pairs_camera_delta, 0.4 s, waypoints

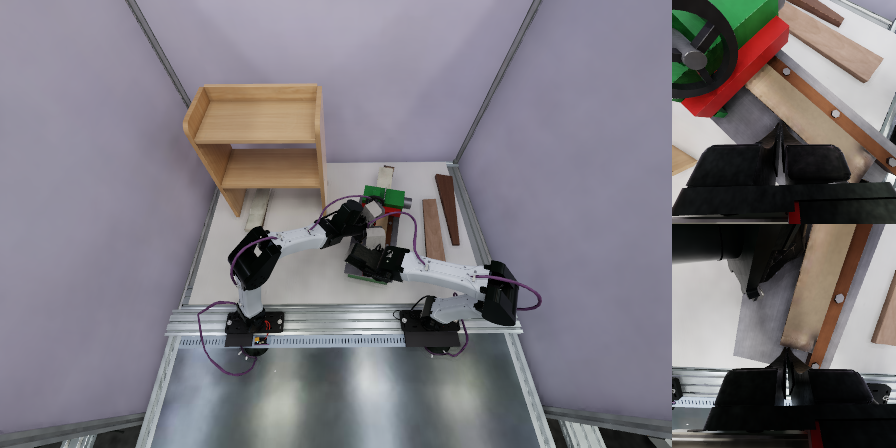R 121 142 901, -1 -11 99, 100 -6 0, 0. L 128 28 977, 74 -7 66, 49 73 -48, 0. Camera 964, -1 -52 -85

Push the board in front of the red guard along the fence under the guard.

R: position x=+14 y=-68 z=+30 rotation rx=+13.9 ry=+7.7 rz=+8.7 | L: position x=-5 y=-17 z=+1 rotation rx=-4.6 ry=+16.3 rz=+5.0
